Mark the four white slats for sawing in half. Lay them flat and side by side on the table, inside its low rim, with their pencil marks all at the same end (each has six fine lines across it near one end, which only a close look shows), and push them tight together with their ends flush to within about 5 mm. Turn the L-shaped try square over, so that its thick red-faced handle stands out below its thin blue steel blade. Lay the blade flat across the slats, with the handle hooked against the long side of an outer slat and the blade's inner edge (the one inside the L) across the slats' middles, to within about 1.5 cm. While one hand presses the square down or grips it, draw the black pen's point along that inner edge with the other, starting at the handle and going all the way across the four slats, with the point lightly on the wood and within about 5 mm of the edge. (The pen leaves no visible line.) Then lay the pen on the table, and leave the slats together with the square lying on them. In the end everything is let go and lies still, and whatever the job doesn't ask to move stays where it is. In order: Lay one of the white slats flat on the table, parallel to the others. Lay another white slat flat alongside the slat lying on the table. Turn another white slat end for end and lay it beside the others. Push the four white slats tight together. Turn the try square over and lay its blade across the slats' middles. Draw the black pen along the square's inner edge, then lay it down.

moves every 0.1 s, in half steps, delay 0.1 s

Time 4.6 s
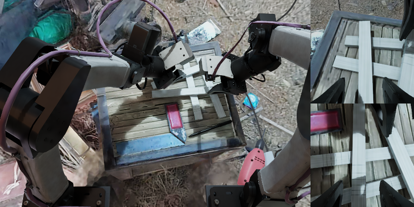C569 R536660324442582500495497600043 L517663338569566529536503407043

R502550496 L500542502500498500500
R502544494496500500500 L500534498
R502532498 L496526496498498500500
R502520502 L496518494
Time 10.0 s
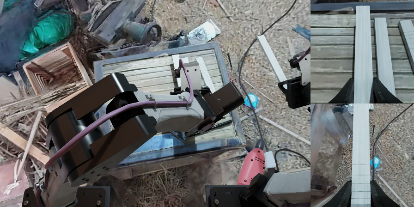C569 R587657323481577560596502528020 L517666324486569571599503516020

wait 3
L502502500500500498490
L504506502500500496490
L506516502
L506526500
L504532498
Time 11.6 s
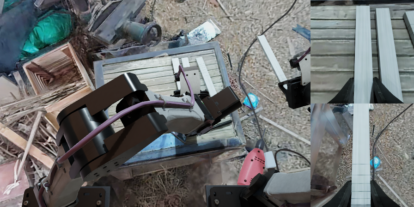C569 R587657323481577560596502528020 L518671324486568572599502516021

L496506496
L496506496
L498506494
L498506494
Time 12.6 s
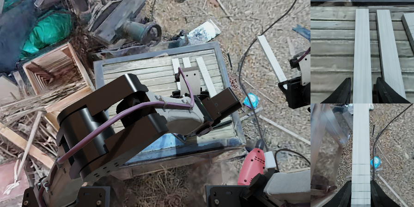C569 R587657323481577560596502528020 L518671325487567573599501517027

L489472489489506511500
L487452487487510517500
L503444490478536537500
L524436500471560550500
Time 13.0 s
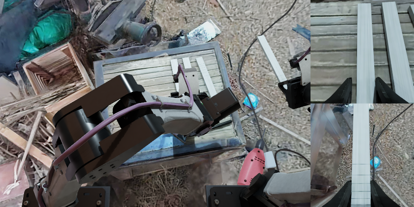C569 R587657323481577560596502528020 L515671321484573567599511511027

L549442511464590564500
L559452518455608571500
L559470516453624577500
L553490511449634581500
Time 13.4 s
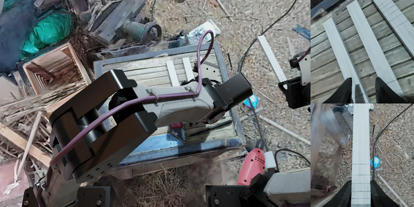C569 R587657323481577560596502528020 L524663323490582556586535464027

L542506501447642581500
L538506496445646575500
L535498492448652563500
L535492490448654553500
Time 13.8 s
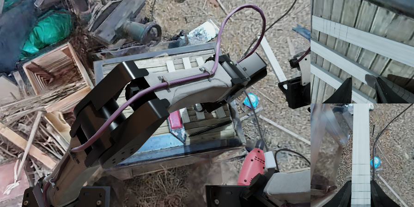C569 R587657323481577560596502528020 L531665323491592537529538412027

L529490486449658545500
L529488484450658537500
L522486477450660527500
L516484473451660519500
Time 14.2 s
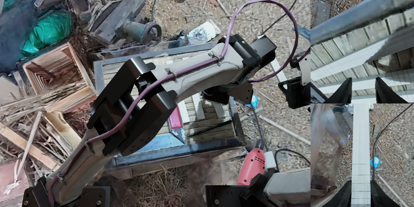C569 R587657323481577560596502528020 L538663322495599515448510415027

L514484475455650507500
L515484481462640500500
L515498489472606496500
L514508497482574493500
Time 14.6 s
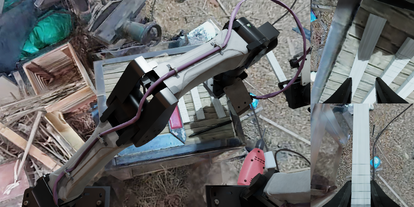C569 R587657323481577560596502528020 L541662321498600501411499454027

L504514496488546497500
L500512498492526497500
L500502502496516498500
L502498506500510498500
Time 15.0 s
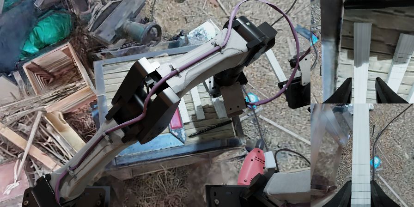C569 R587657323481577560596502528020 L541665319498600495405497470027

L502498506500508498500
L502498506
L502498506
L502498506
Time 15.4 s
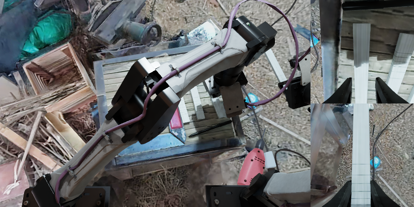C569 R587657323481577560596502528020 L541665319498600495404497471027

L502496506
L502496506
L502498504
hold
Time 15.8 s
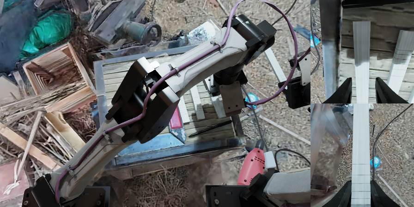C569 R587657323481577560596502528020 L541664320499600496404498473027

hold
hold
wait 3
L500500502500500500512
L500502502498500500512
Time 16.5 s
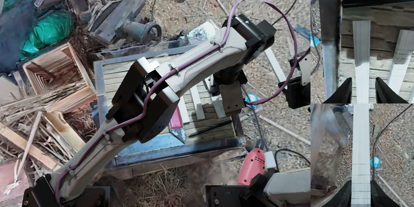C569 R587657323481577560596502528020 L541664320499600495404498473031

L499510510498500498507
L499518516
L499526520
L504532524500500496500
